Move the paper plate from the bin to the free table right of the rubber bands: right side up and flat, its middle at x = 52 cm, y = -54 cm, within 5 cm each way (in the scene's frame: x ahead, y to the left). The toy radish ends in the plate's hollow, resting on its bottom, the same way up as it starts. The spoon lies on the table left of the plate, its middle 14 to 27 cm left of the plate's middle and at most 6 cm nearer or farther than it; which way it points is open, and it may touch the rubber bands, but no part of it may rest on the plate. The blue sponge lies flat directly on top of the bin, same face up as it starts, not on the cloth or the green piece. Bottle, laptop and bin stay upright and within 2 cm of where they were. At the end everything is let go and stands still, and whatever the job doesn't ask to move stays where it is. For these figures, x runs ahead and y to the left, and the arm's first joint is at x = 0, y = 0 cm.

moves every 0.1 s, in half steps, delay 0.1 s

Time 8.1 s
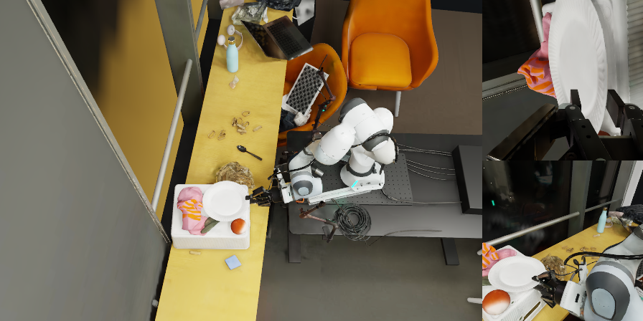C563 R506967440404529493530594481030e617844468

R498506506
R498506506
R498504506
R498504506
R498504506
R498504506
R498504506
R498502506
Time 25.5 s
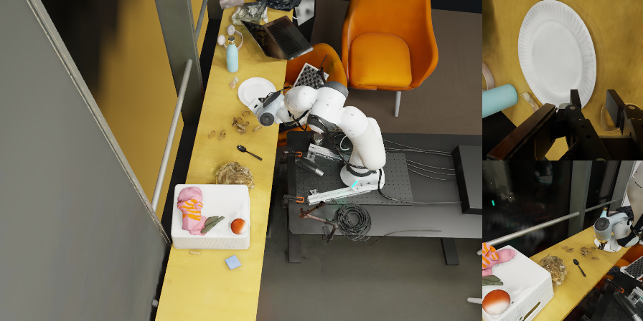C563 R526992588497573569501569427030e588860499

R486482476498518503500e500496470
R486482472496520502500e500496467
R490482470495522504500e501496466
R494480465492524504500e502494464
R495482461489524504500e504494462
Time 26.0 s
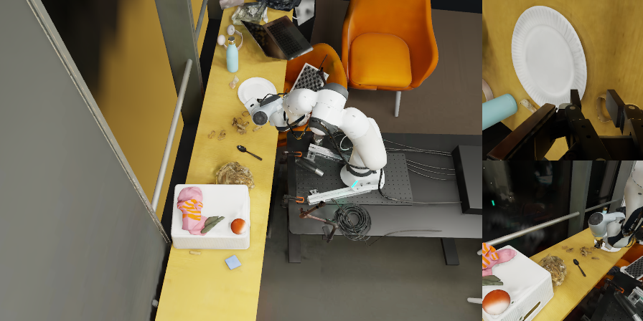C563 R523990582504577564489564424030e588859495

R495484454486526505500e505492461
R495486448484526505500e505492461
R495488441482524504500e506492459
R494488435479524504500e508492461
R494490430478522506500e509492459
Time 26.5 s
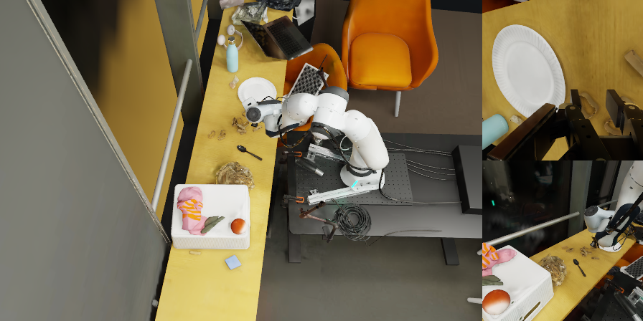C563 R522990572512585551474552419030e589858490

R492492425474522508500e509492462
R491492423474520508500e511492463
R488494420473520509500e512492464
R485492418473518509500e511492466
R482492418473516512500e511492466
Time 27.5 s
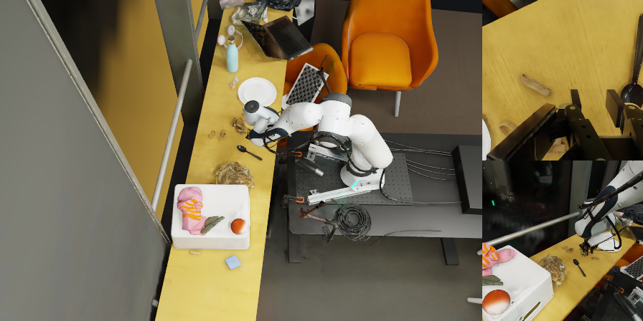C563 R517991539506599511451512414030e593856480

R479486451484508511500e509496479
R482486461487506510500e507496481
R485486473491506508500e505498484
R490486487496504505500e505498486
R494488498e503500490
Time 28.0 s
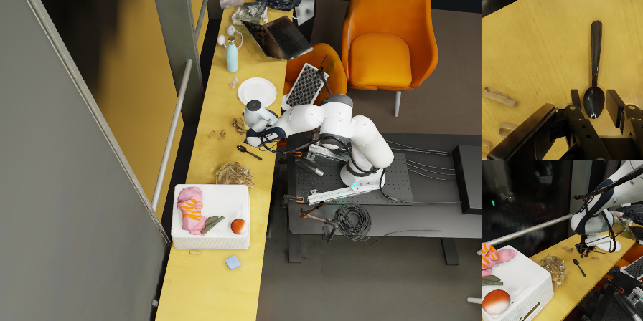C563 R514991530501600500448500414030e594855478

R495488506
R495490509
R495490509
R495490509
R495490509
R495490509
R495490509
R497492508
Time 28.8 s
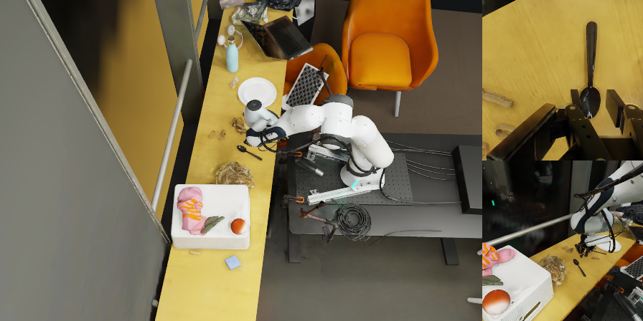C563 R514990530500600499448500414030e594855478

R496494505
R498498503
hold
R499502504
R499502504
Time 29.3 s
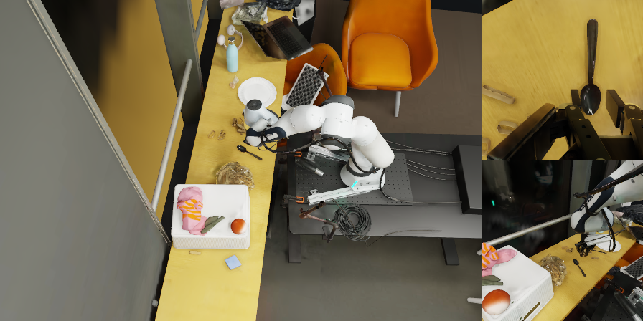C563 R514989530500600500448500415030e594855477

hold
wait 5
R498512499
R496522495
R495552486501498498500
R491578478
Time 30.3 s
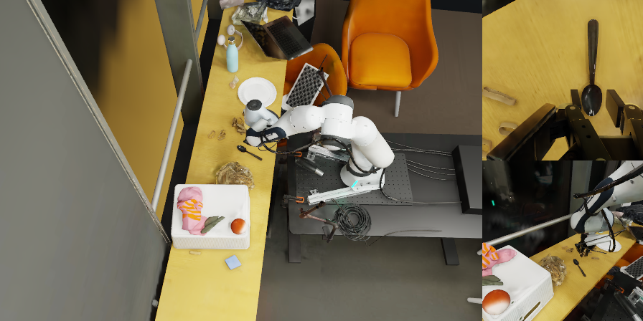C563 R514991529501600500447500415030e593856477

R490594480
R487600490503494502500
R486592505503494502500
R484582511502494504500
R481562515502494504500
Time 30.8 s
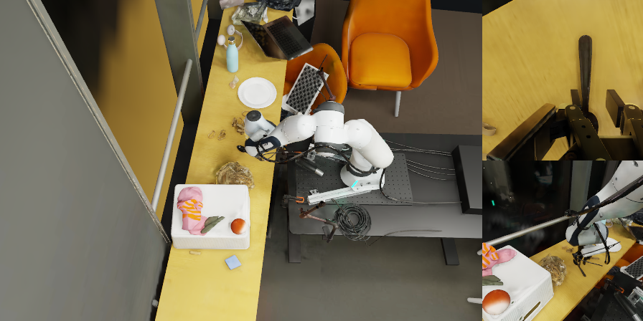C563 R515999524502600500447501415030e587863474

R481548515500494503500
R480534513499494504500
R480526510499494504500
R481522508501494506500
R483520509501494506500
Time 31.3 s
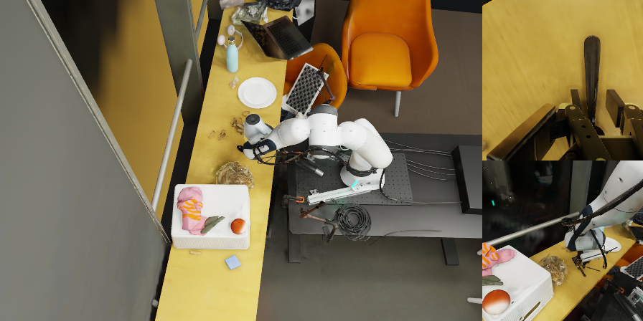C563 R515999525503600500447502415030e583867474

R484516508501496506500
R485512509499496504500
R485508509499496504500
R485508509499496504500
R485506506499494504500
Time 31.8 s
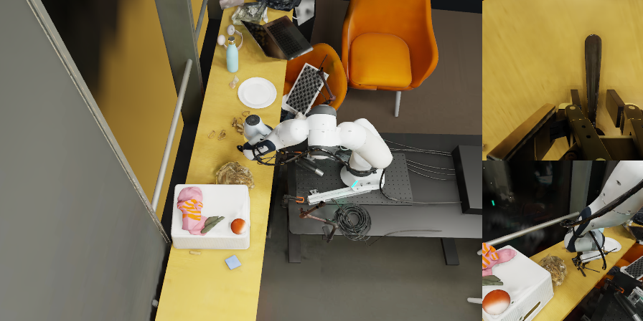C563 R515999525502600500447502415030e582868475

R485508506499494504500
R486508505499494504500
R487508507499496504500
R487508507499496504500
R487506507499496504500
R487506507499496504500
R487506507499496504500
R488508506499496504500
R488508506499496504500
R490506507
R490506507
R491504505
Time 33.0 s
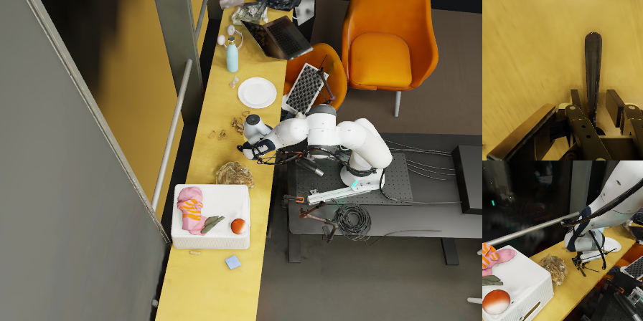C563 R514999526502600500447501415030e582868475

R489504504
R490504503
R492506504
R492506504
R492506504
R491504505
R491504505
R494504505
R494504505
R495504504
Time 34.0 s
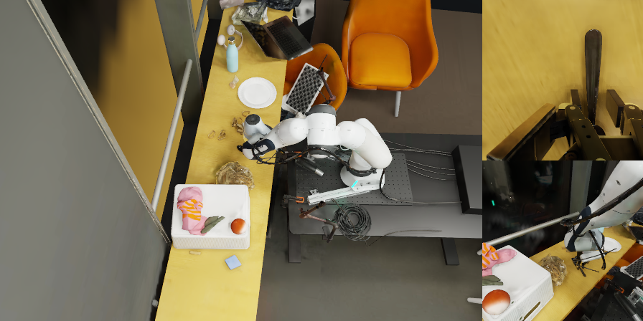C563 R513999526501600500448500415030e581869476

R495504504
R495504504
R495504504
R495504504
R495502504
R496502502
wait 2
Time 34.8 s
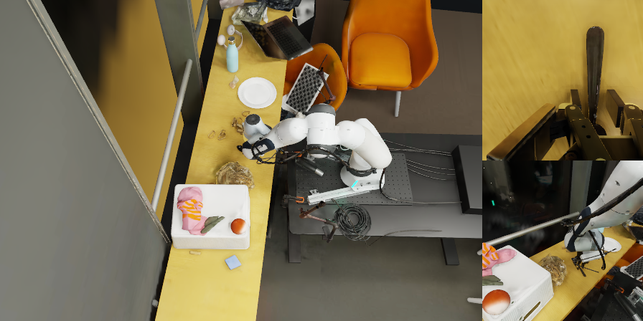C563 R513999526501600500448500414030e581869476

hold
hold
R500500500500498500470
R500500500500500500470
R500500500500500500473
R500500500500500500482
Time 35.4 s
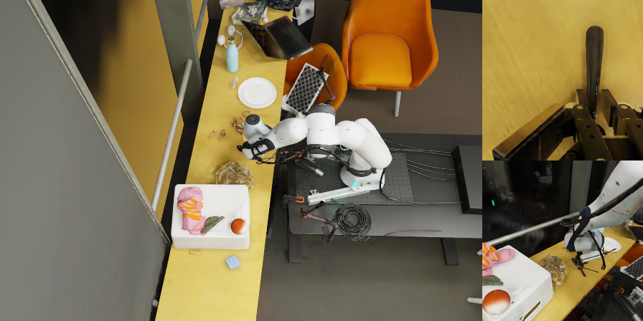C563 R513999526500600500449500414011e581869476

R500500500501500498489
R500500500501500498489
R500500500501500498489
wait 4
R503492500
R503484500
R503462500
R503442500
R506430495
R509424489
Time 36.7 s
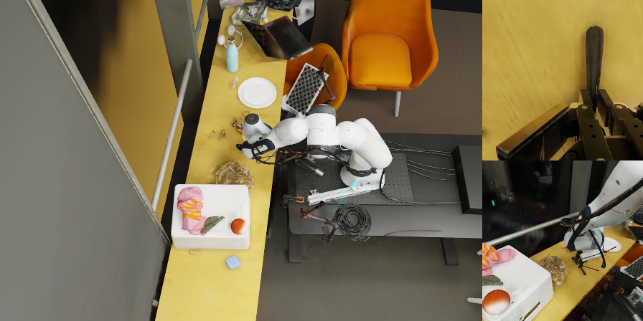C563 R511999528500600502450502413011e582868475

R514436485
R519448485
R522466484
R524478486
R523484487
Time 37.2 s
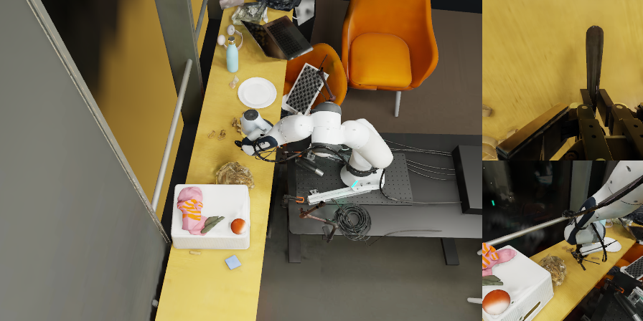C563 R510999528500600502450502413011e585864475

R523486487
R521486489
R517486488
R515486491
R512488491
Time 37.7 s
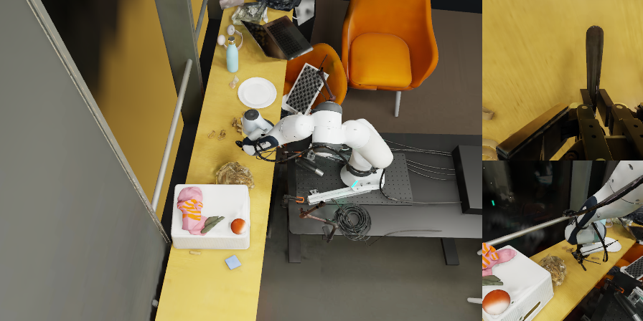C563 R511999527501600502450502414011e586863475

R512488491
R512490491
R512490491
R512490491
R512490491
R512490491
R510490493
R506492495
R504494498
hold
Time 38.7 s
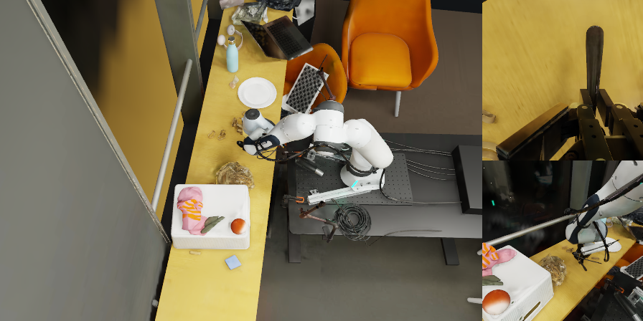C563 R513999526501600500449501414011e587862475

hold
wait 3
R501502508502498501490
R504502518502496501490
R513500545502488501490
R522498570502482501490
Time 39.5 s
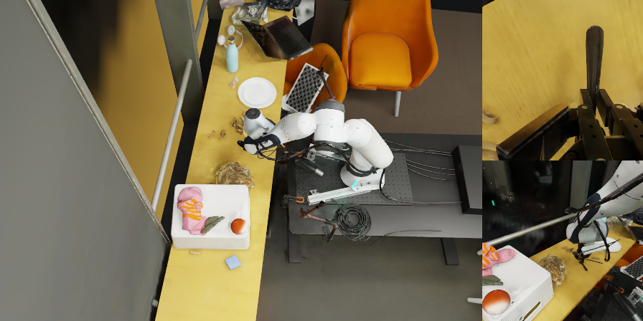C563 R514999527501600500449501414011e588861477

R533496608499472502490
R542494636499466502490
R549492656498460503490
R549490662498456503490
R543490657496456505490
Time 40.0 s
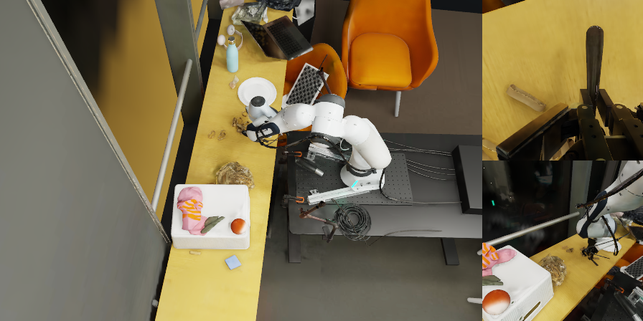C563 R523999551502600502466503406011e587861486

R536490649496456505490
R527500629496458505490
R520512614498460503490
R510536586498468503490
R503560568499476502490
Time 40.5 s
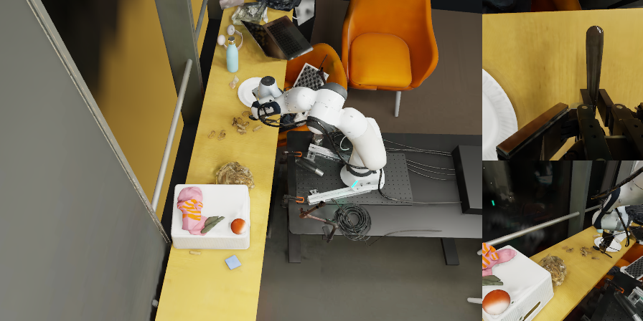C563 R533999575500600501487501401011e586862499

R494574544500484500490
R487580530500490500490
R481572521500494503490
R478560519502494504490
R478546519504496505490
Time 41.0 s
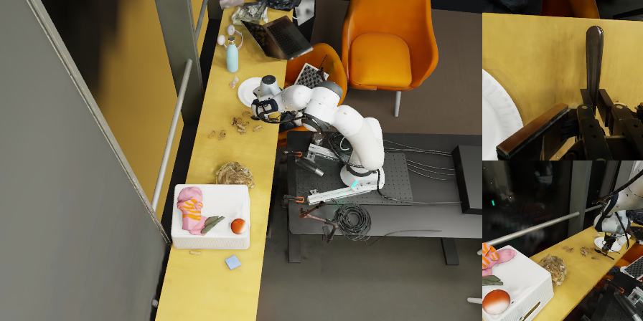C563 R534999578503600499492500400011e583867504

R480538520502496507490
R480532520502498507490
R483530519502498507490
R484526521501498506490
R485522519501496506490
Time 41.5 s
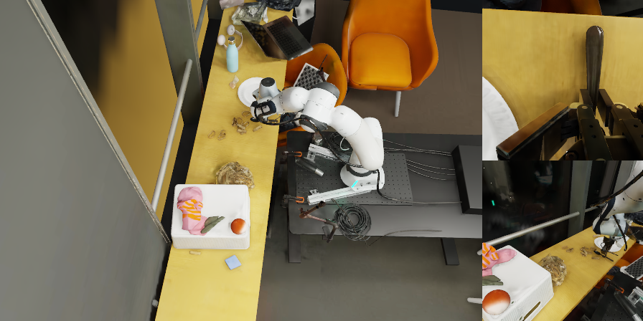C563 R534999578503600500492500400011e581869505

R484520518501496506490
R484520518501496506490
R483520515501498506490
R485520516501498506490
R486520515501498506490
R486520515501498506490
R486520515501498506490
R486520515501498506490
R485520516501498506490
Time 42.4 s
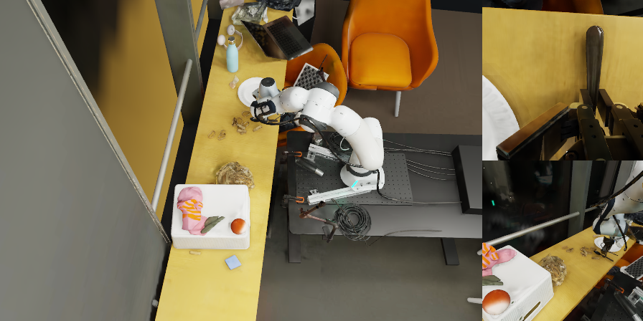C563 R533999579502600499493500400011e581870505

R488518516
R490514513
R491508508
R491504505
R494504505
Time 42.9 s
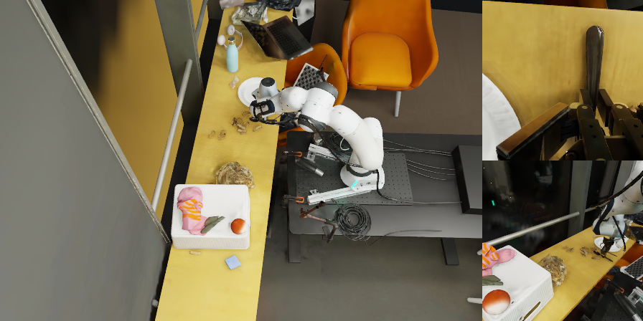C563 R533999580501600499493500400011e580871507

R494504505
R496504505
R496504505
R498504503
R498504503
R498504503
R498504503
R498504503
R498504503
R498502503
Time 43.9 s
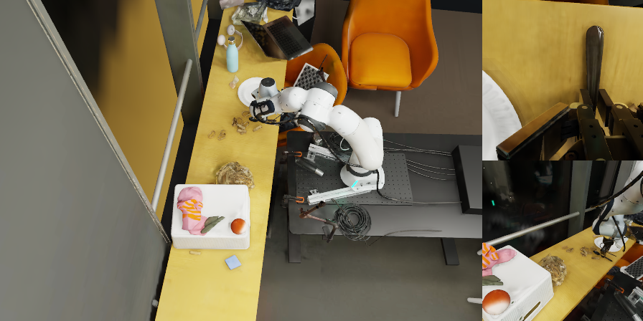C563 R532999580501600500494500400011e580872507

hold
hold
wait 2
R500496500500500500540
R500492500500500500540
R500486500500500500540
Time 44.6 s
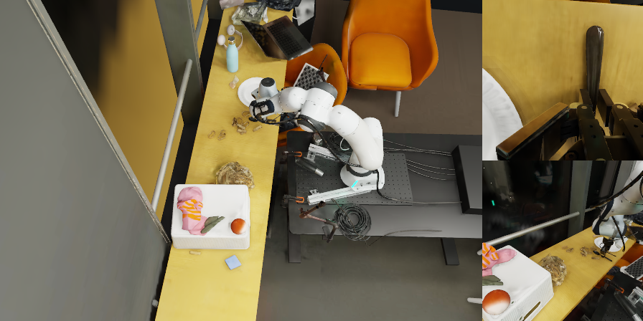C563 R532999581500600500494500400020e580872507

R503482500500500500540
R503472500500500500540
R504460498500500500540
R503432492500500500539
R503404482500500497531
